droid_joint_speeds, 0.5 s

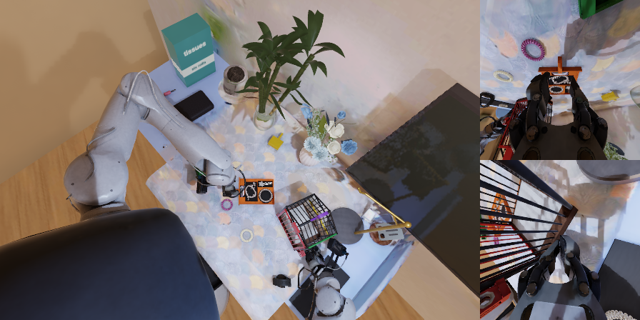R joints -21 -53 -8 -64 12 -17 27, 490 -109 17, 24 67 -70, 50 -71 -50, 0. L joints 18 -27 8 -121 -168 -35 54, 304 229 81, 13 -6 -99, 42 91 0, 35. Camera 230 -11 1020, 15 33 -93, 91 -41 0

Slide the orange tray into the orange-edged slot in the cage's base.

[0.00, 0.00, 0.00, 0.00, 0.00, 0.00, 0.00, 1.00, 0.52, 0.23, -0.09, -0.12, 0.27, 0.01, -0.74, 0.72]
